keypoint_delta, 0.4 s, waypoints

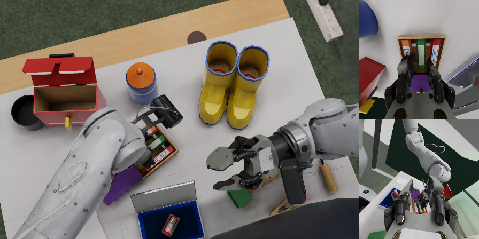R 62 796 117, -90 -17 -40, -27 -52 81, 36. L -80 1021 208, 15 98 12, 64 0 -77, 28. Camera 1048, 0 96 27, 100 0 0

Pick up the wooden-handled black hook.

R500500500501502497499498504 L500460500508500489490500511
